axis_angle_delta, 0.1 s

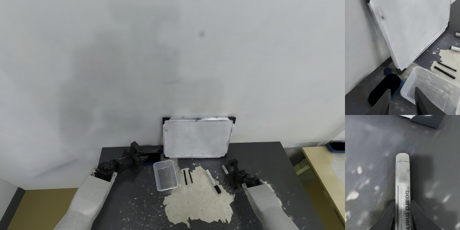R 546 -281 20, 53 20 -82, 35 -94 -1, 18. L 548 193 244, 62 -60 -51, -70 -71 -2, 28. Base. Camera 161 62 1001, 65 0 -76, 1 -100 2

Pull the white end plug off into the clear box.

right position: 0.2 0.6 1.5; rotation: 0.34 -0.32 0.88 0.3; gripper: 0.0
left position: -0.4 -0.6 -0.2; rotation: -0.11 0.04 -0.99 2.2; gripper: 2.8
base: 0.0 0.0 0.0
